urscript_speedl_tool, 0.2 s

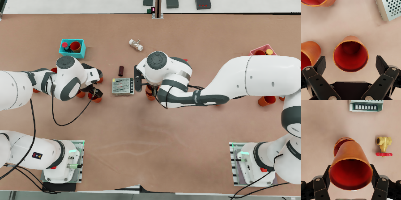R 6 887 383, -4 99 15, -4 -15 99, 68. L -345 967 372, 0 100 1, 91 1 -42, 88. Camera 1061, -1 95 32, 100 1 0

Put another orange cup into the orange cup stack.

speedl(in_tool([-0.006, -0.005, 0.015, 0.00, 0.00, 0.00]), a=5) # right
rq_move(175) # right
speedl(in_tool([-0.002, -0.001, 0.022, 0.00, 0.00, 0.00]), a=5) # left
rq_move(0) # left
